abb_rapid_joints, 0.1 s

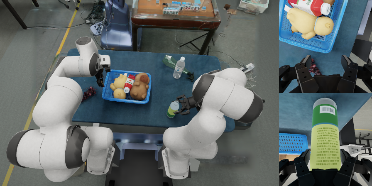R joints -13 4 -17 -154 44 105 -28, 277 -234 125, -13 85 -51, -99 -15 0, 63. L joints 2 -33 -1 -150 -4 117 34, 365 244 291, 0 -5 -100, -97 -23 1, 64. Camera -171 -18 1136, 48 2 -88, 5 -100 0
T_ROB_R: MoveAbsJ [-12.6,3.5,-17.4,-154.5,44.5,104.7,-27.8], vmax, fine, tool0;
T_ROB_R: g_MoveTo 62.9;
T_ROB_L: MoveAbsJ [2.4,-32.5,-1.4,-150.1,-3.9,117.1,34.5], vmax, fine, tool0;
T_ROB_L: g_MoveTo 63.7;

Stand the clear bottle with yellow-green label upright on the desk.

T_ROB_R: MoveAbsJ [-17.0,0.9,-21.3,-147.7,36.8,96.0,-26.6], vmax, fine, tool0;
T_ROB_R: g_MoveTo 85.0;
T_ROB_L: MoveAbsJ [3.6,-25.9,-2.9,-146.7,-7.0,119.5,25.5], vmax, fine, tool0;
T_ROB_L: g_MoveTo 52.0;
